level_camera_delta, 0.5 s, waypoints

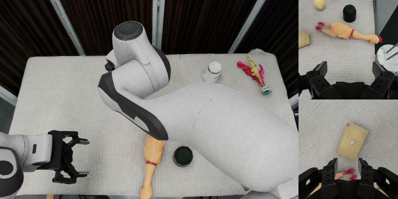R -51 727 345, 0 100 -1, 63 1 77, 40. L -197 687 101, 61 79 6, 9 0 -100, 85. Camera 886, 0 92 40, 100 0 0

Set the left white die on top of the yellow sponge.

done
